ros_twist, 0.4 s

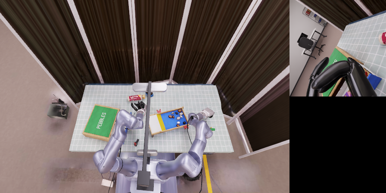R 477 -507 56, 23 21 -95, 69 -72 0, 17, tips -27 95 105, -48 109 131, -43 80 79, -55 82 65, -70 76 55. L 479 123 240, 40 88 -27, 42 -44 -79, 40, tips 27 90 117, 51 119 138, 44 69 83, 55 73 67, 70 70 57. Camera -106 -2 1348, 51 3 -86, 4 -100 -1

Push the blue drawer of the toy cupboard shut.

right_twist: {linear: {x: 0.000, y: 0.000, z: 0.000}, angular: {x: 0.00, y: 0.00, z: 0.00}}
right_gripper: {position: 0.000}
right_thumb: {thumb_x: 0.000, thumb_y: 0.000, thumb_z: 0.000}
right_index: {index_x: 0.000, index_y: 0.000, index_z: 0.000}
right_middle: {middle_x: 0.000, middle_y: 0.000, middle_z: 0.000}
right_ring: {ring_x: 0.000, ring_y: 0.000, ring_z: 0.000}
right_little: {little_x: 0.000, little_y: 0.000, little_z: 0.000}
left_twist: {linear: {x: -0.116, y: 0.088, z: -0.048}, angular: {x: -0.87, y: -0.03, z: 1.26}}
left_gripper: {position: 0.046}
left_thumb: {thumb_x: 0.000, thumb_y: 0.000, thumb_z: 0.000}
left_index: {index_x: 0.000, index_y: 0.000, index_z: 0.000}
left_middle: {middle_x: 0.000, middle_y: 0.000, middle_z: 0.000}
left_ring: {ring_x: 0.000, ring_y: 0.000, ring_z: 0.000}
left_little: {little_x: 0.000, little_y: 0.000, little_z: 0.000}
